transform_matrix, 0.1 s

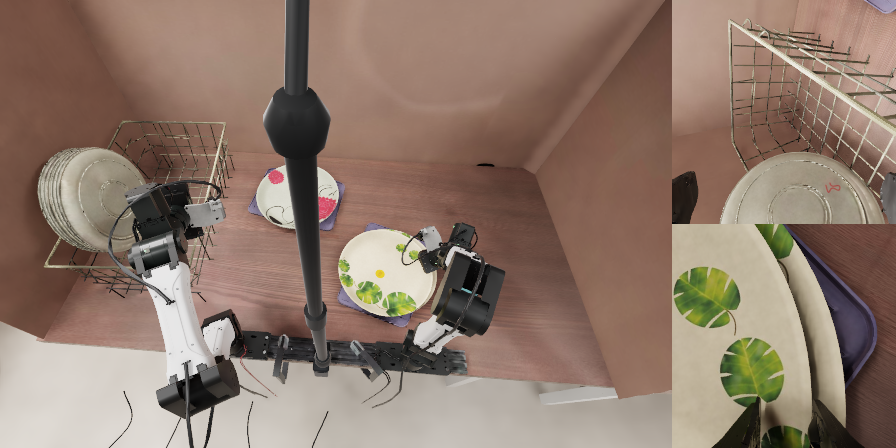R 317 -304 35, 47 20 -86, 46 -89 4, 21. L 255 352 334, 82 23 -52, -49 -16 -85, 89. Camera -180 -30 964, 54 2 -84, 8 -100 2
right matrix: 0.756 0.456 0.470 0.317 0.411 -0.889 0.203 -0.304 0.510 0.040 -0.859 0.035; gripper: 0.021
left matrix: 0.276 -0.494 0.824 0.255 -0.961 -0.160 0.226 0.352 0.020 -0.854 -0.519 0.334; gripper: 0.089

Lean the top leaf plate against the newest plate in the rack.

right matrix: 0.779 0.467 0.418 0.308 0.350 -0.877 0.328 -0.282 0.520 -0.109 -0.847 0.028; gripper: 0.020
left matrix: 0.021 -0.552 0.834 0.247 -0.999 -0.045 -0.004 0.288 0.040 -0.833 -0.552 0.315; gripper: 0.090
